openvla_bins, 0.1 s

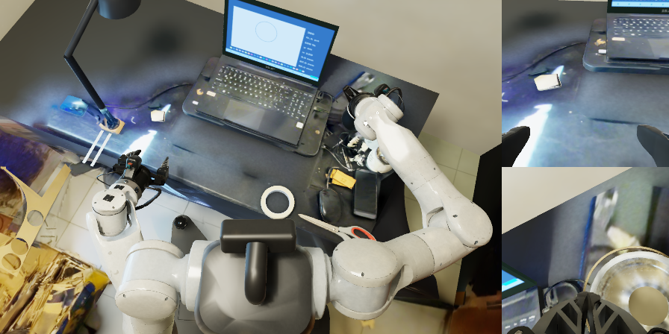R 319 -207 1167, 3 -37 93, 73 65 23, 2. L -292 -28 1108, 22 -57 79, 96 26 -7, 82. Camera 1162, 1 -32 -95

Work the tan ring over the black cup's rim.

128 127 129 128 128 128 0 128 128 128 128 128 128 255
